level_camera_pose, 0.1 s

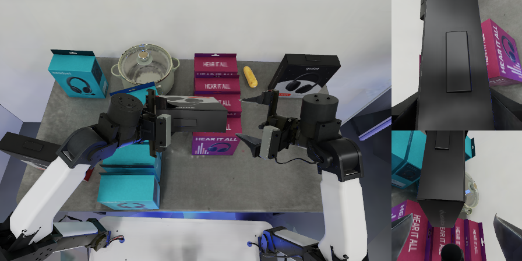R 137 512 288, -72 47 50, 2 -72 70, 88. L -38 546 303, 63 56 54, -2 71 -71, 62. Camera 945, 3 90 44, 100 -4 0
R534628322428547550502428570088 L491636326563556554498571429062

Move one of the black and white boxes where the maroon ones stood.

R534626322426545550499425566088 L492631327567549556499576434022
